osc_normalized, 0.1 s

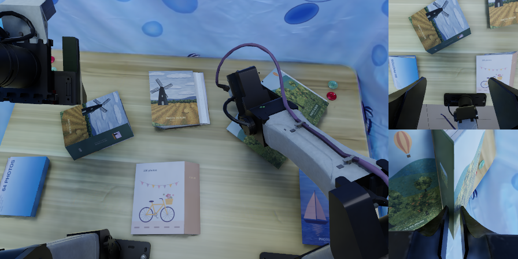R 378 -183 83, 61 -40 -68, 54 -42 73, 15. L 270 276 302, 47 1 -88, 0 -100 -1, 87. Camera 56 0 719, 36 6 -93, 8 -100 -4

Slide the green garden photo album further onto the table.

[0.007, -0.001, 0.012, 0.006, 0.008, -0.003, 1.00, 0.000, 0.000, 0.000, 0.000, 0.000, 0.000, -0.99]
